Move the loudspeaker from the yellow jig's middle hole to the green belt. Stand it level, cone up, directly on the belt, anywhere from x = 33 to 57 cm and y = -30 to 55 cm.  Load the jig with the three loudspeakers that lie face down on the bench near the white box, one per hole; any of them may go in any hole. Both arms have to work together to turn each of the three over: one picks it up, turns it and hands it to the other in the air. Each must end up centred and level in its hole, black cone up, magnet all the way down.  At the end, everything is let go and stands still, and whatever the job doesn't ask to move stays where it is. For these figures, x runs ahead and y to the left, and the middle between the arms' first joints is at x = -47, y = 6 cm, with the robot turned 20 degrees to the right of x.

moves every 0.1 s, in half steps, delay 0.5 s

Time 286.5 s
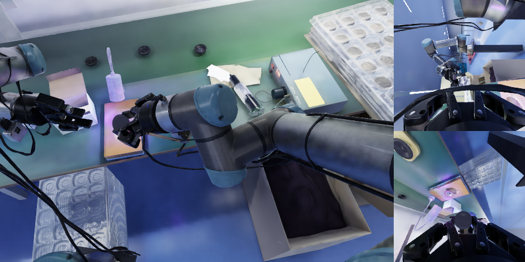C560 R446640340424560526470503405049 L425636341598500481500600500045

R701604622493464442490
R705596603487460446490
R706586581483456453490
R697574563481456459490
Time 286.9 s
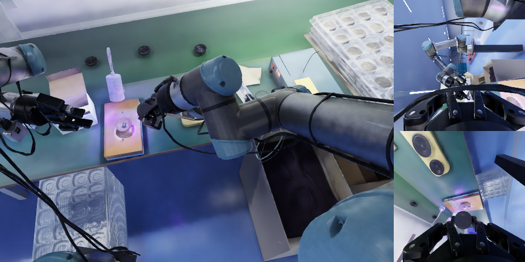C560 R460650357437573525477512403049 L425636341598500481500600500045

R683562545479458467490
R659550530480462473490
R631538517481468481490
R597526509485476487490
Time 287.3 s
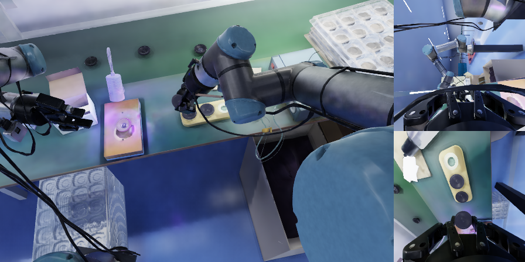C560 R482663372454587515494514401049 L425636341598500481500600500045

R564518505489486492490
R538512503494492495490
R522508501
R512506501
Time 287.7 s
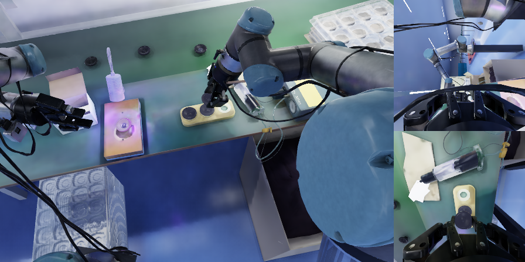C560 R504670379466594501513506401049 L425636341598500481500600500045

R507506500
R504504501
R504504501
hold
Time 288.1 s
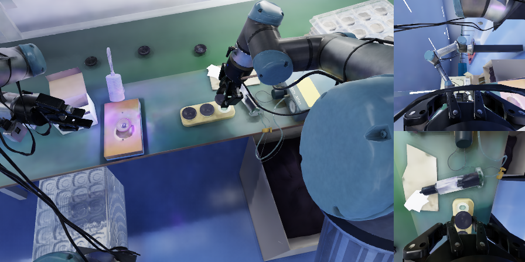C560 R513672380471595494521500402049 L425636341598500481500600500045

hold
hold
hold
hold
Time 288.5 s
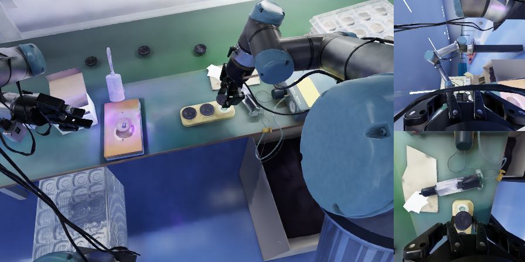C560 R514673380471596494522500402049 L425636341598500481500600500045

hold
R500508500
R502514501
R503520502
R504524501
R504524501
R506524499
R506522499
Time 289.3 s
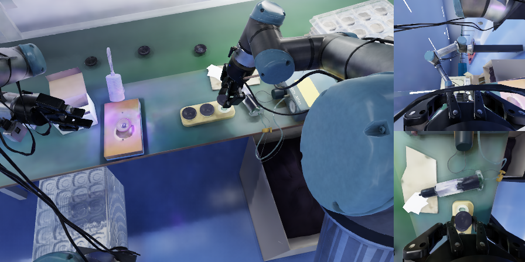C560 R515673380471596493522500402049 L425636341598500481500600500045

R506520499
R504518501
R503516500
R503514500
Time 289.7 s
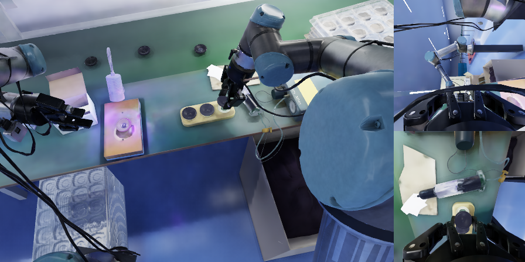C560 R515676380471596494522500402049 L425636341598500481500600500045

R503512500
R503510500
R504508501
R507506500
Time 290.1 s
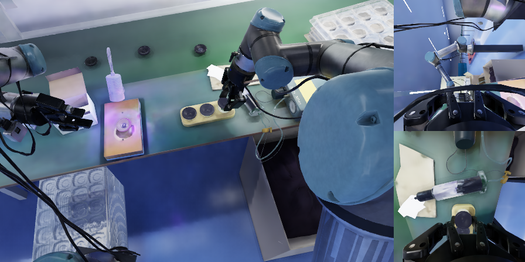C560 R516678380471596494522500402049 L425636341598500481500600500045

R507504500
R504506501502502491490
R503506500503502482490
R500506500504502478490
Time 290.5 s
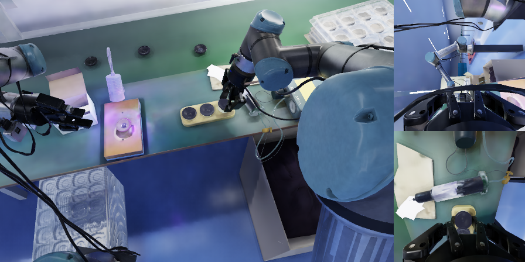C560 R516679380471596494521500402049 L425636341598500481500600500045

R498506499506500472490
R498506499507500470490
R498508499507500470490
R498508499507500470490
